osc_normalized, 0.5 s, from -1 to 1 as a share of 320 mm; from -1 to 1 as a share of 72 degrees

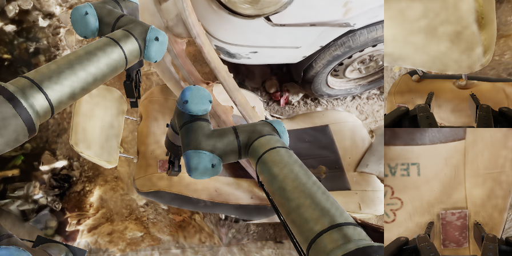R 380 85 456, -21 20 -96, -94 -32 14, 59. L 535 244 513, -48 -13 -87, 84 23 -50, 52. Camera 140 -53 1259, 42 12 -90, 27 -96 0

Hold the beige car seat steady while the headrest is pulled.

[-0.010, 0.011, -0.029, -0.006, 0.007, -0.007, -0.38, -0.012, 0.007, -0.045, 0.000, -0.002, 0.000, 1.00]
